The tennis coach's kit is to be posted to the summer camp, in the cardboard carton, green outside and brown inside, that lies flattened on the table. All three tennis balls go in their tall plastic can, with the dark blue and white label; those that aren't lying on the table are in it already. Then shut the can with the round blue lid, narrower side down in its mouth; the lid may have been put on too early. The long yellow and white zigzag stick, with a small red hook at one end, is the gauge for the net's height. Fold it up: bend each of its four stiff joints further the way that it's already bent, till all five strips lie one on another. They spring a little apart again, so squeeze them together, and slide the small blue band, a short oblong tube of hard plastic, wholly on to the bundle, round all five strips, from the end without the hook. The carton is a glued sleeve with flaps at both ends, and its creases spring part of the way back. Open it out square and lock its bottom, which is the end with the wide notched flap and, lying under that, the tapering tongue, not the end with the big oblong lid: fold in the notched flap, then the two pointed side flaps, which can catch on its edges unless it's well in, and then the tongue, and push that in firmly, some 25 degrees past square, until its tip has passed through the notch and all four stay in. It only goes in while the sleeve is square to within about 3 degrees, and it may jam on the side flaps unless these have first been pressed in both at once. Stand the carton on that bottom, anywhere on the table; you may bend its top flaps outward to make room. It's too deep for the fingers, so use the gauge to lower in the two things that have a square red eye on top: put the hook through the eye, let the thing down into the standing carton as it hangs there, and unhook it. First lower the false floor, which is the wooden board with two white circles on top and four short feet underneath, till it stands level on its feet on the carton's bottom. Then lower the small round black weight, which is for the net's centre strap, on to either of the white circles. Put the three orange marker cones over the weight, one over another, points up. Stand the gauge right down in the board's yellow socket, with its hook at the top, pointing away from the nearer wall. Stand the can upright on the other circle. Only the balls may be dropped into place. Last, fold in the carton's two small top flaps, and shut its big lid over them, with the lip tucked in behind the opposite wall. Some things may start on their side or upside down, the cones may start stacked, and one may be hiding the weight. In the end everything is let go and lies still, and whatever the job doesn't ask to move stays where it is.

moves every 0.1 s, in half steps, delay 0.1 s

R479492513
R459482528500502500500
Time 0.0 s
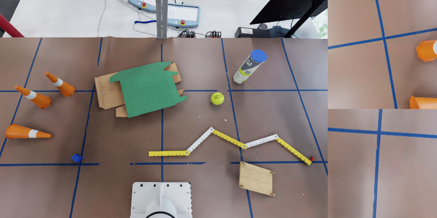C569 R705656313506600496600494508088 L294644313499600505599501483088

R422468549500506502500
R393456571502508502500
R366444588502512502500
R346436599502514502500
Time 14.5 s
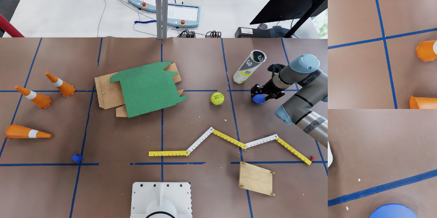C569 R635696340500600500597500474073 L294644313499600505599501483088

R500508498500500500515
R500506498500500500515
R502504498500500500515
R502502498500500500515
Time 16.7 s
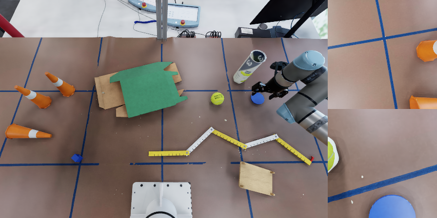C569 R634688340500600500596500472088 L294644313499600505599501483088

R344378493500562500500
R309394492502572500500
R287418489500580500500
R275434488502584500500
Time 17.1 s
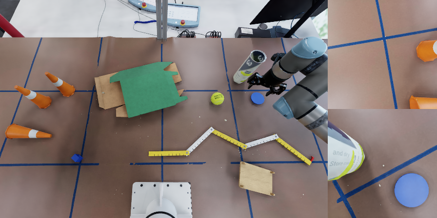C569 R614672339501600500585499447088 L294644313499600505599501483088

R273464488500582500500
R275488488502578500500
R315528490500564502500
R353560490500552502500
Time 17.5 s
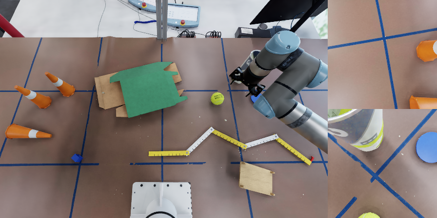C569 R591668338501600500565499424088 L294644313499600505599501483088

R406576494500534500500
R444582496500520500500
R470562499500510500500
R484542499
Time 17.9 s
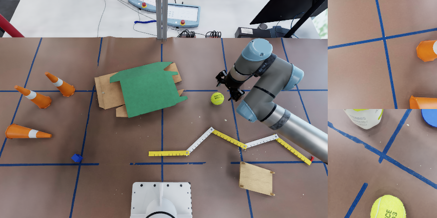C569 R577677337501600500551499414088 L294644313499600505599501483088

R492524500
R494512500
R496504500
hold
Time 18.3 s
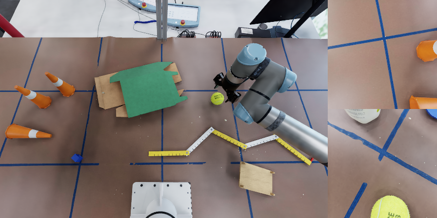C569 R576680337501600500550499414088 L294644313499600505599501483088

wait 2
R496518500
R494536500
R496554500
R496564500
R498560500
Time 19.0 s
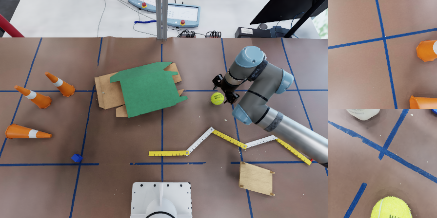C569 R575685337500600500550499414088 L294644313499600505599501483088

R498552500
R498536500
R498522500
R500512500
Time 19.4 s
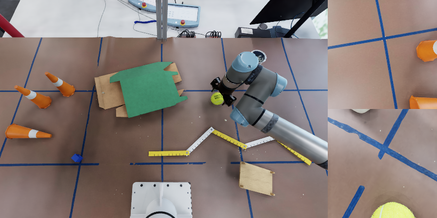C569 R575690337500600500550500414088 L294644313499600505599501483088

R500506500
R500504500500500500460
R500502500500500500460
R500500500500500500460
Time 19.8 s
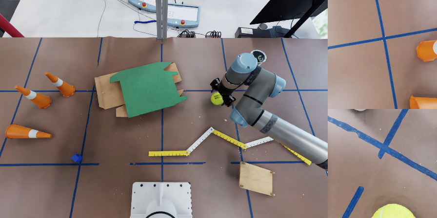C569 R575692337500600500550500414088 L294644313499600505599501483088

hold
R500500500500500500460
R502494498500500500460
R502494500500500500460
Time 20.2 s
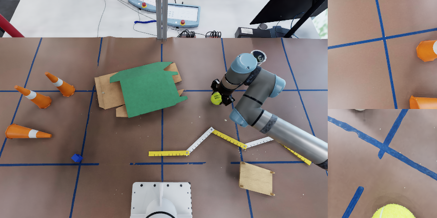C569 R575692337500600500550500414065 L294644313499600505599501483088

R502494500500500500460
R502494500
R502496500
R502496500
R502496500
R502496500
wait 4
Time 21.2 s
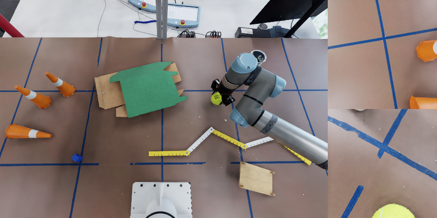C569 R575691337500600500550499414064 L294644313499600505599501483088

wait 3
R500478500
R500452500
R504416504
R506386506
R525356523
R542336538500498500490
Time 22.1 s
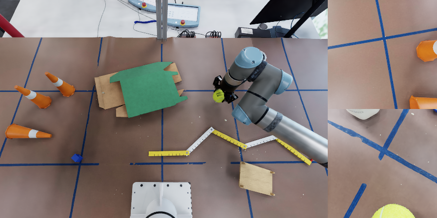C569 R576682337500600500550499414064 L294644313499600505599501483088

R561324557
R575320571500496500490
R588322582500494500490
R598326590
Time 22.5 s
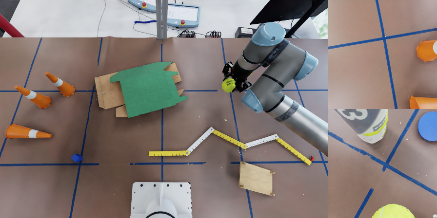C569 R583662344501600500551499414064 L294644313499600505599501483088

R604330598500494500490
R608332601
R613340605500494500490
R617348609
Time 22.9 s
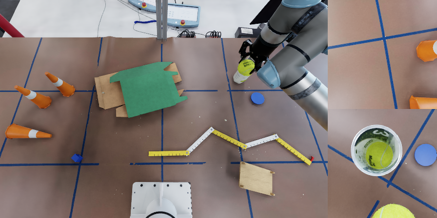C569 R595641355501600500553499415064 L294644313499600505599501483088

R610390601
R600432594
R575482569
R550518548
